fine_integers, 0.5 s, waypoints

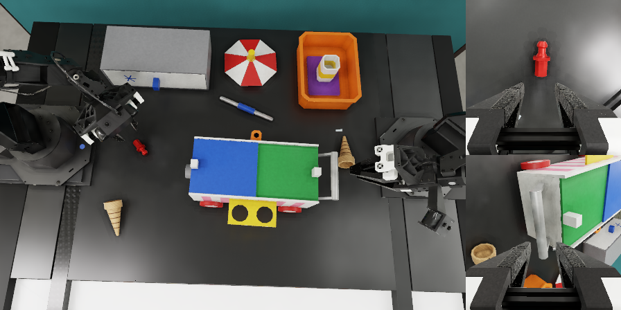R -81 -244 155, 1 71 -70, 12 70 71, 30. L 24 264 55, -27 -28 -92, -71 71 -1, 34. Camera -219 13 791, 26 0 -97, 3 -100 1
-8103,-24431,15497,-1790,-28638,-11980,3002,2421,26400,5542,10555,-25641,2225,3380

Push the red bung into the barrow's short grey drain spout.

-8045,-23560,13897,-553,-29092,-12083,2870,2337,26294,5336,10526,-25589,2138,3502
